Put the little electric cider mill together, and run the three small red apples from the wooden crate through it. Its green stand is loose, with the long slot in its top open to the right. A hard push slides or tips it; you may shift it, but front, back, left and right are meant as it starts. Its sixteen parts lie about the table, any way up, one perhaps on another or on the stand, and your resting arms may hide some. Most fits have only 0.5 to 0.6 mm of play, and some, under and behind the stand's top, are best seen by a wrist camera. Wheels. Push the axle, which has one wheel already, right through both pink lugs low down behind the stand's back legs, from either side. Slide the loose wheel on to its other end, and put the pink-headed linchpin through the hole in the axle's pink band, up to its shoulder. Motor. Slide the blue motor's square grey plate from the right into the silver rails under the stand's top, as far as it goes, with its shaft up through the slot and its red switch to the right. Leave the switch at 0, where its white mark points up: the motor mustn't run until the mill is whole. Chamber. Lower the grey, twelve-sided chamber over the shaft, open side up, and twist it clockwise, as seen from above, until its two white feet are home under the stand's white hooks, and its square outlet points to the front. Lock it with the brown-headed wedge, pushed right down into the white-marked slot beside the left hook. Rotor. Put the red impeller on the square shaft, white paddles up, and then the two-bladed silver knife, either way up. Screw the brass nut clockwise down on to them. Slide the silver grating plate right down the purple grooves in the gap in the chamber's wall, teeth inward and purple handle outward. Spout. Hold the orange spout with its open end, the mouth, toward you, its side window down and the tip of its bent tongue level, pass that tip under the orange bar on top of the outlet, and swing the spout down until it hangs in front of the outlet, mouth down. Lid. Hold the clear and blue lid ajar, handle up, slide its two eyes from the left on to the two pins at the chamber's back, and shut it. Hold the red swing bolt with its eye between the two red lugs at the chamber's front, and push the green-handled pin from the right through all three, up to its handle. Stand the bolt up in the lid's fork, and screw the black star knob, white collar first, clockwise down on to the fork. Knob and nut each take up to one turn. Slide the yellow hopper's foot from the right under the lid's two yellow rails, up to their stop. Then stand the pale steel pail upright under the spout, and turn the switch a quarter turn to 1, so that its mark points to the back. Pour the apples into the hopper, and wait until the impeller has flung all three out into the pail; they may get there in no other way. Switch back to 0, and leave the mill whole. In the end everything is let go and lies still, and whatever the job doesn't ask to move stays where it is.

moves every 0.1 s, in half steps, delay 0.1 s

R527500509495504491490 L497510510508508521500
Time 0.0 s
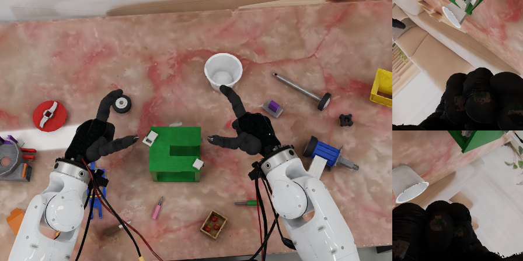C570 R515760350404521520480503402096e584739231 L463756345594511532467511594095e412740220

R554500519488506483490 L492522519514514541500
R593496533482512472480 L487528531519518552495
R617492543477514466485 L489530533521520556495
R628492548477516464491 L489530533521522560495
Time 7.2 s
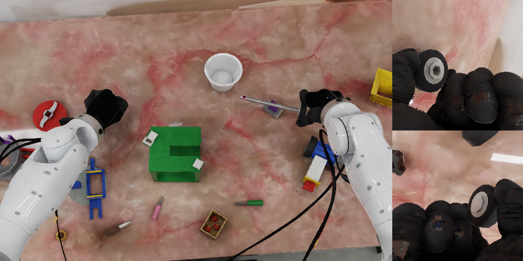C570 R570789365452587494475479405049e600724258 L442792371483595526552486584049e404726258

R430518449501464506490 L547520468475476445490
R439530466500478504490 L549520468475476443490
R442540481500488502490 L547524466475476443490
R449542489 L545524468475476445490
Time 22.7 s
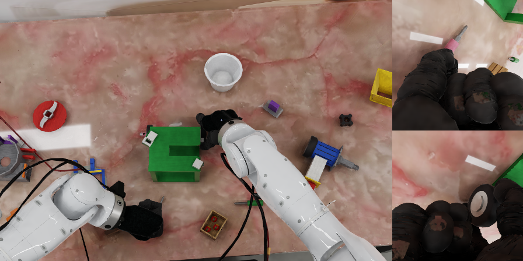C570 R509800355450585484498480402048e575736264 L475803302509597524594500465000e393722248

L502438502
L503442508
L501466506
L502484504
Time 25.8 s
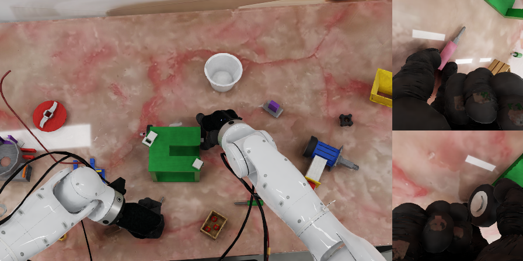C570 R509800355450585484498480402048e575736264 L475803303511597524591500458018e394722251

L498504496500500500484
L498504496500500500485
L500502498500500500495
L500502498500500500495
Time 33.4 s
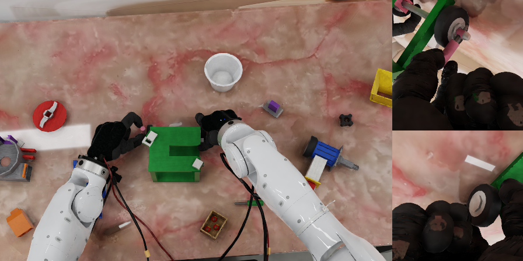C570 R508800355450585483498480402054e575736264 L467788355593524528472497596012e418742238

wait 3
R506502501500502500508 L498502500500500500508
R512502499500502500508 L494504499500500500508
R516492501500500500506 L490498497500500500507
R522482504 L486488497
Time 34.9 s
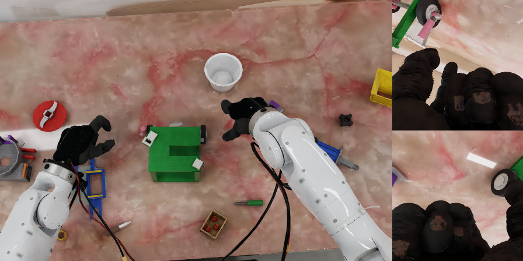C570 R525783357449584485497481402055e588731261 L445781348587540529469499595020e402735227

R514502497502502502480 L375502460487492531500
R521502494502504502493 L375504458487492533500
R556502483505510507500 L375502460487492533500
R587502474509516513500 L375504458487492533500
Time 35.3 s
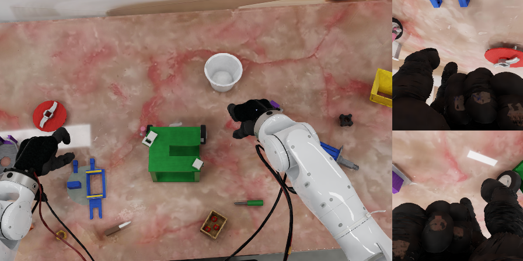C570 R528783356446583489495483402029e592731257 L420782340574561529463501593020e390725219

R624510461509520515500 L375504458487492533500
R637512454511522515500 L375504458485492533500
R645514451511524515500 L385504463487494531496
R643514447511522515500 L393502466489494529500
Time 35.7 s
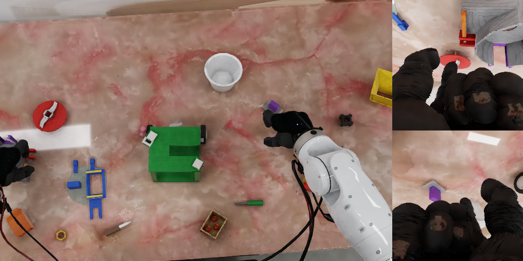C570 R549782350435576504483491402029e602726241 L396783332557578526458501591020e382713215

R643514447511522515500 L420504473490494521500
R643514449509524515500 L442504481493496513500
R643516449508524517500 L473502491497498506500
R641514451510524517500 L488500497
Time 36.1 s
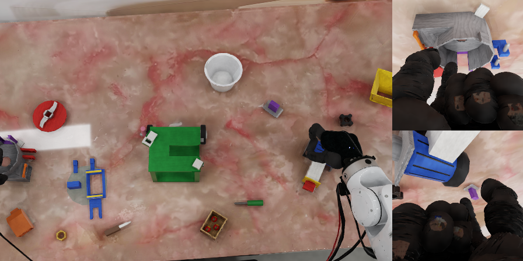C570 R575782342427565521469497405029e609719224 L382784327545586522455500589019e378707213

R625520455509522513500
R606524462507518511500
R575526473503514508500
R558528481503512506500
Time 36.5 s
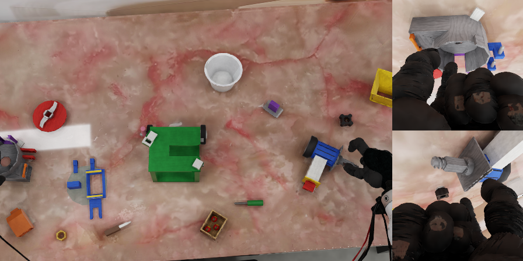C570 R597785335425556535458500409029e609717217 L381784327545587522455501589019e378706213

R529518491502506504500
R512508497
R500500502
hold
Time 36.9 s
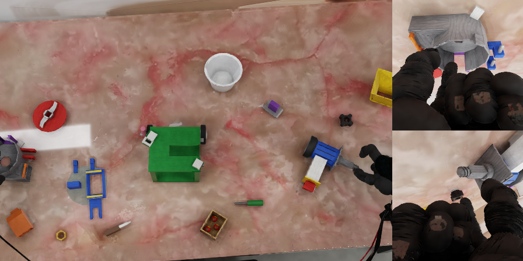C570 R603787333425554539454500411029e607718217 L381784327545587523455500589019e378707213

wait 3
R492528503502496504500 L502526504
R481556508501492506500 L505554507
R483556510 L508556503
R489536513 L506540503
R491512509502502500491 L505518507500498500492
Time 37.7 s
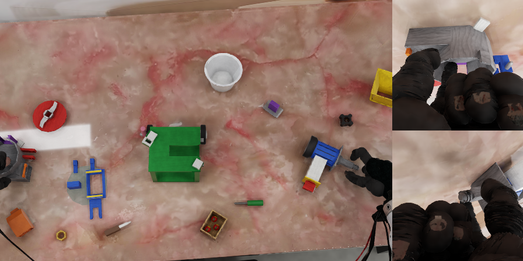C570 R600796334422552536458499409029e605723221 L382792327544587522455500589019e381712215

R491500505502500500491 L510508505500498500492
R491494505502500500494 L510502505500500500495
R494496503 L512502503
R494498503500500500488 L508502503500500500493
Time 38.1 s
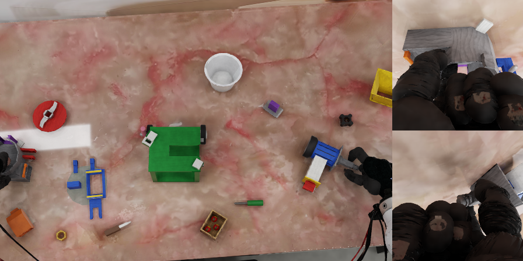C570 R599797335422551536457499410019e604724222 L383793328544587523454499589007e382714216

R498500500500500500489 L506502503500500500495
R498500500 L504502500
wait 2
R496484502493500487500 L502476500
R492470503488500475500 L502448500
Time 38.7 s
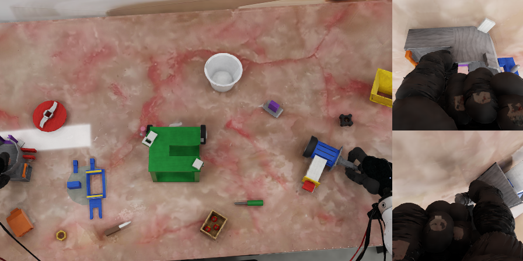C570 R598797336423553536457499410011e604723222 L383793328544587523454500589001e381713216

R484458505487498469500 L498438502
R481458506485498466500 L498446502
R479458508485496466500 L500472498
R477458510485496466500 L500488500
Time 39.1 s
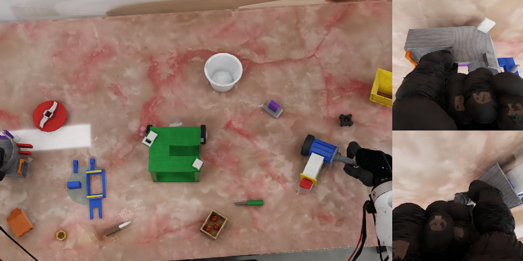C570 R596791336437572530456498410011e609718219 L384783329544587523455499589001e378708214

R475460512485498466500
R471460513487496467500
R468464517487496467500
R468464519487496467500
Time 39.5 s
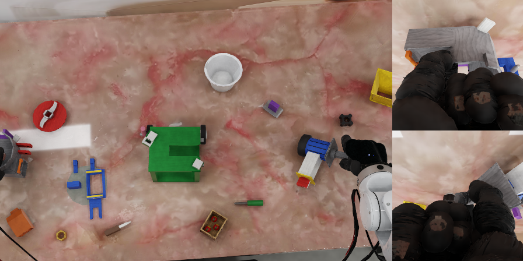C570 R592785338457588520456498410011e613713224 L384783329544587523455499589001e378707214

R464466521487496469500
R464466523487498469500
R462468525487498469500
R461470527487498469500
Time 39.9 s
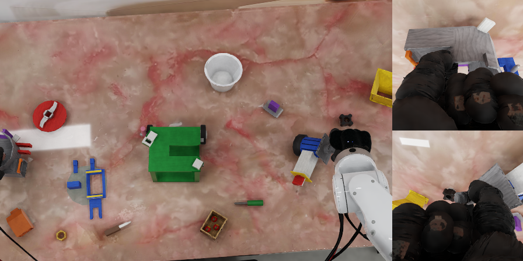C570 R586780340479597508456498410011e614712236 L384782329544587523455499589001e378707214

R459474528487498469500
R455476530487498469500
R455480530487498469500
R455482530487498471500
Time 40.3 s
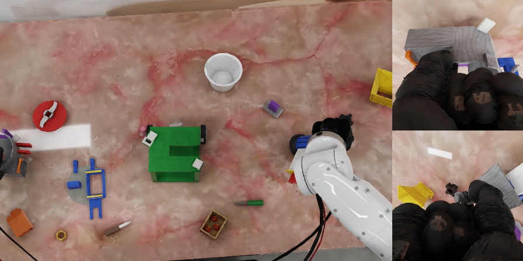C570 R580776343504600497456499410011e609717251 L384782329544587523455499589001e378707214

R455488528487498471500
R455492526487498469500
R454492524485500468500
R456488524485500468500
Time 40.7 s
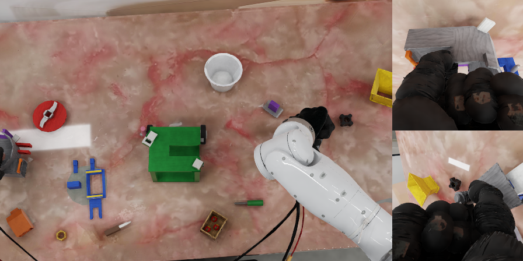C570 R573775347527595486456499410011e597722264 L384782329544587523455499589001e378707214

R470490519492498483500
R479486514495498488500
R487480511493500485500
R481480510493500487500
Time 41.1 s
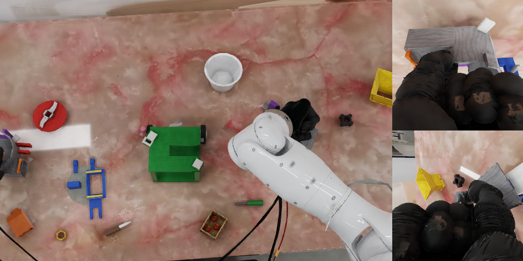C570 R568771350542589481457501410011e587725272 L384782329544587523455499589001e378707214

R484504495494504499500e436550472
R491510489496502504500
R500494496
R502486500
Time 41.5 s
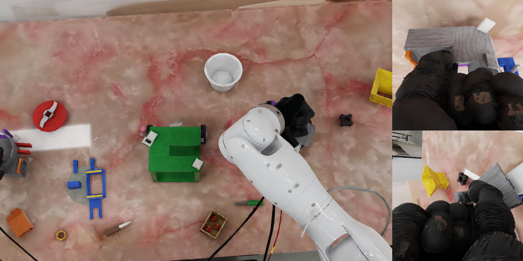C570 R566770351544587478456500410011e577733268 L384782329544587523455499589001e378707214

R502486500e473518487
R500486498e469520485
R496496496
hold
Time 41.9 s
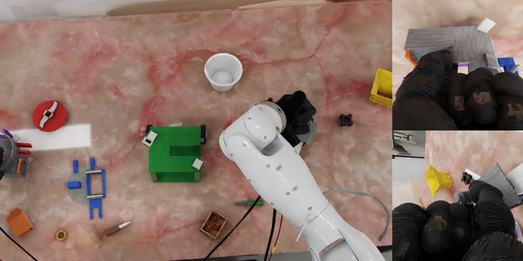C570 R566767351544587478457500410011e574735266 L384782329544587523455499589001e378707214

hold
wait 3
R480500496500480498500
R461502490500458498500
R448506481500442496500
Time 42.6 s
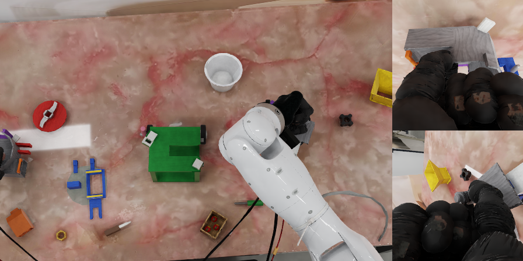C570 R563766351546587483465500406010e575736264 L384782329544587523455499589001e378707214

R446508477500434496500e550504436
R444508477500432496500e558496439
R446510473500434498500
R448508475500434496500
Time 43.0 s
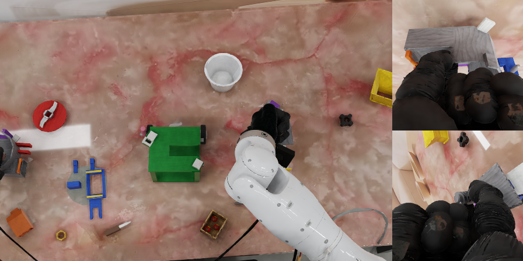C570 R550767348550587507511502401010e585736254 L384782329544587523455499589001e378707214

R450508477501434494500
R450508479500434496500
R450508479500434496500
R452506479501434494500
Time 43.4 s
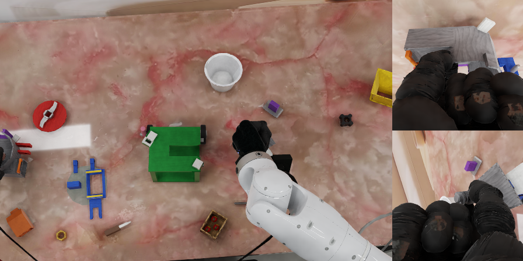C570 R537768344541586531556503417010e599728250 L384782329544587523455499589001e378707214

R451506481501434494500
R453502486503434494500
R453502488503436494500
R455506490503436494500
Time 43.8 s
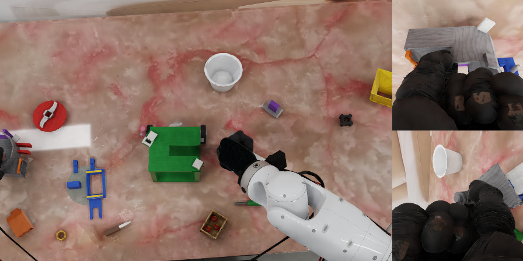C570 R525769339523585547589502454010e608718251 L384782329544587523455499589001e378707214

R453504492502436496500
R466502497502450496500
R476500502502462498500
R489500505502482498500
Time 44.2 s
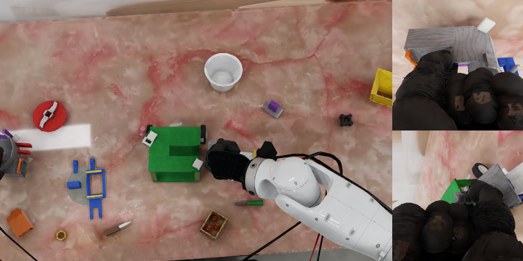C570 R515770336503584554600500494010e610713257 L384782329544587523455499589001e378707214

R501498510
R501498506
hold
hold
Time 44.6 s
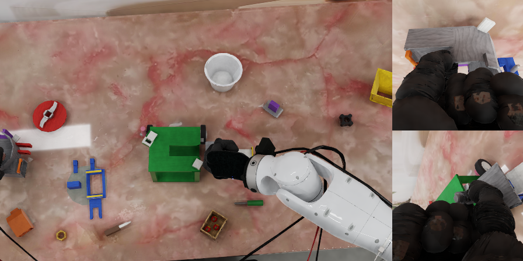C570 R514770337501584554600500499010e609713258 L384782329544587523455499589001e378707214

hold
R497500506
R491500507
R489500505
R490500503
R490500501
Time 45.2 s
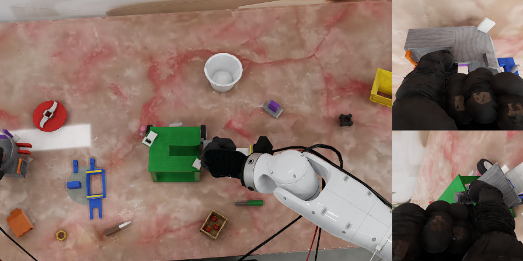C570 R513770338501584554600500499010e608713259 L384782329544587523455499589001e378707214

R490500501
R490500501
R490500501
R488500501
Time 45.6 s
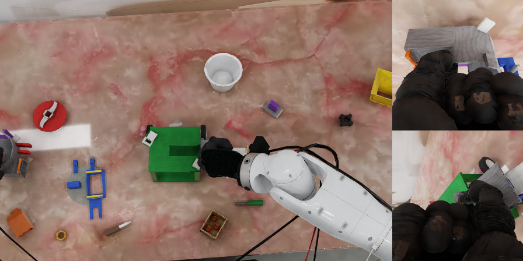C570 R511771338501584554600500498010e607715260 L384782329544587523455499589001e378707214

R488500501
R492498499
hold
hold
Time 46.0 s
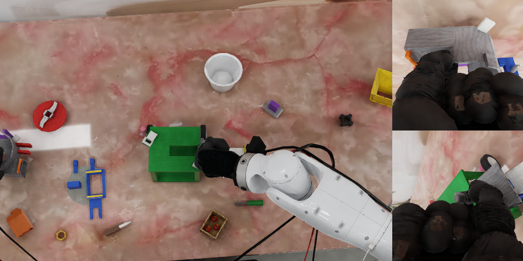C570 R509771338501584554600499498010e606716261 L384782329544587523455499589001e378707214

hold
R484498501
R468498501
R458498502
R458498502498500500500
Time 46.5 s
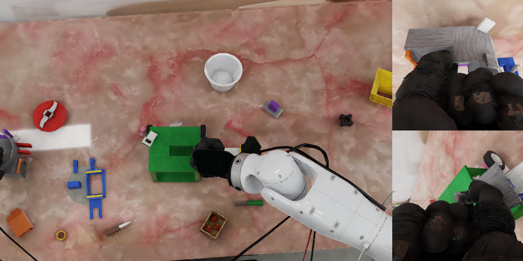C570 R506771338502584554600499498010e604717262 L384782329544587523455499589001e378707214

R458498502
R458498502
R458500502
R458500502498500500500
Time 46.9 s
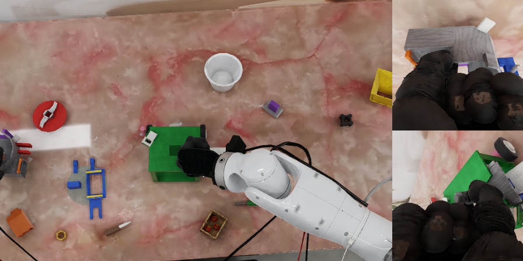C570 R498771338502584554600499498010e598721265 L384782329544587523455499589001e378707214

R458498502
R458498502
R468500501
R478500500
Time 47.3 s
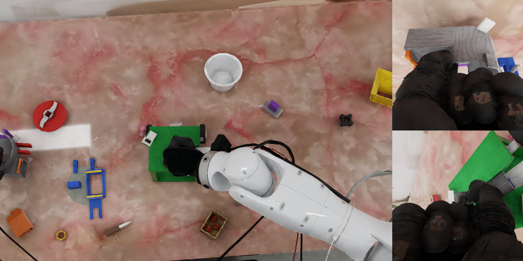C570 R490771338502585553600498498010e593725268 L384782329544587523455499589001e378707214

R488500501
R490500501
R494500501
hold
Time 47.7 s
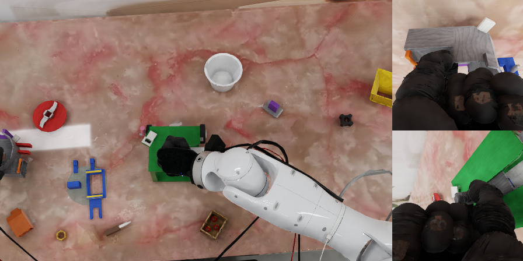C570 R487771338502585553600499498010e590726269 L384782329544587523455499589001e378707214

hold
hold
R498500500500500500507 L528488501500510500500
R500500500500500500507 L554476499500518500500
R500496502498500500513 L593460498500528498500
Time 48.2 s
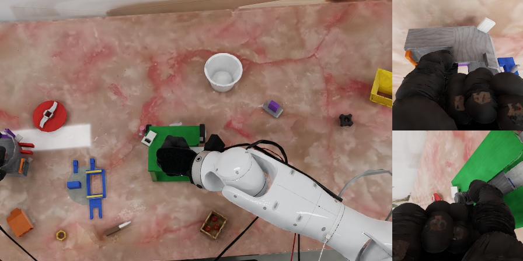C570 R487771338502585553600498498011e590726269 L387781329545587521458499591001e377706214

R500494502498500500510 L613452496500536500500
R502484502500500500508 L625446499502540500500
R502478502 L625444499502538500500
R502458500 L627442500502538500500
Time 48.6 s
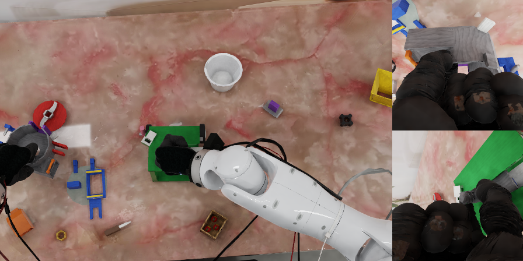C570 R487769338502585552600499498022e590725269 L408772328549587510481500598001e376703216

R506442501 L626440502502540500500
R515444487502494500500 L626440504502540498500
R524456474502488500500 L626440506502538498500
R546462442500476498500 L628438506504538498500
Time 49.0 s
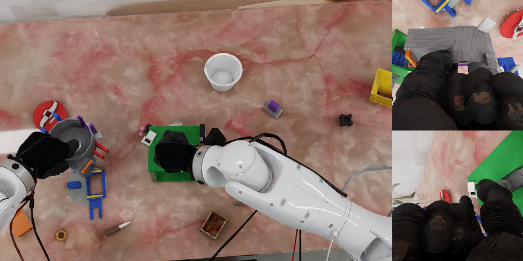C570 R487759336500585552600499501022e593722270 L433761327549587496508501600001e377706221

R557454421500468498500e591422476 L630436506504540498500
R566454416502468498500e593410468 L628436504504540498500
R566458420502468496500 L628436506504538498500
R552472438500476496500 L624440503502536498500
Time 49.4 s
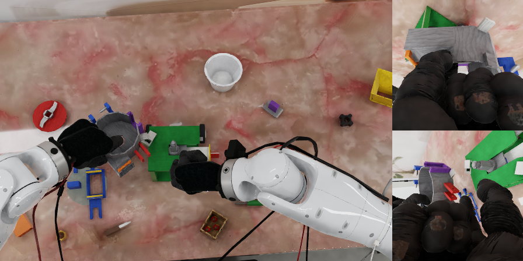C570 R496750321487585551597500523022e607710265 L457751327546587483534500594001e383715233

R540480461500486496500 L620442503502536498500
R522490482500494498500 L592458504502528498500
R511496495 L570472506502520498500
R504500498 L540508504502512500500
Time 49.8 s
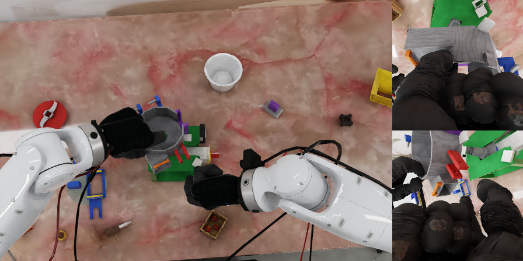C570 R502746314484585550595499532022e614702261 L478742327542587474554499584001e391721247

L526532500502508500500
L510550499
L506552499
L502534498
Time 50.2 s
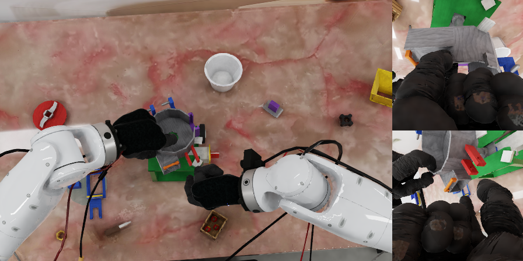C570 R503746313484585550595499532022e614701261 L482747328541587473557498582001e394723250

L502514496
hold
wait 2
L502516498
L502532498
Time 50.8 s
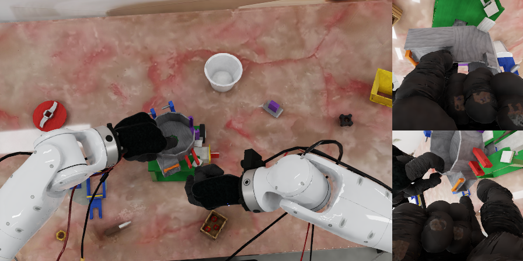C570 R503746313484585550595499532022e615701261 L482750327541587473557498582001e395724249

L502542496
L502544496
L502542496
L503544494
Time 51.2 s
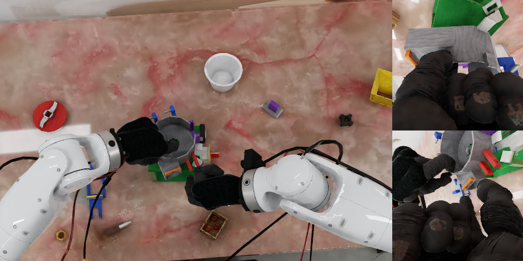C570 R503746313484585550595499532022e615701261 L482758327541587473557498582001e396725247

L503536494
L500530496498500498500
L500520498
L500516498
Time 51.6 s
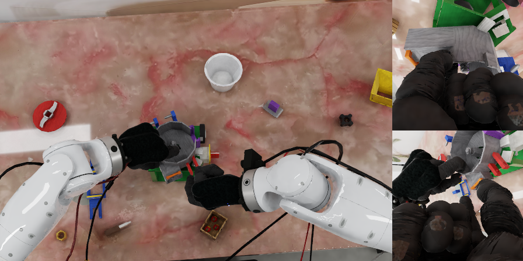C570 R503746313484585550595499532022e615701261 L482764327542587473557498582001e396727246

L502508498
hold
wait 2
L498502500500506500500
L494502501500512500500
